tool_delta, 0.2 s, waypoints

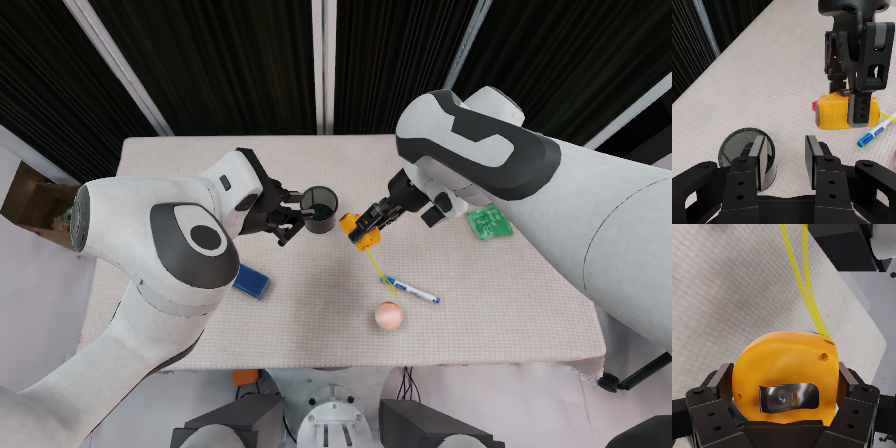R 74 664 237, -56 75 -36, -60 -66 -45, 65. L -49 574 252, 60 71 36, 52 -1 -86, 28. Camera 847, 2 93 36, 100 -3 0

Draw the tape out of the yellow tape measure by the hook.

R473507500495499506460 L502493524501500499500
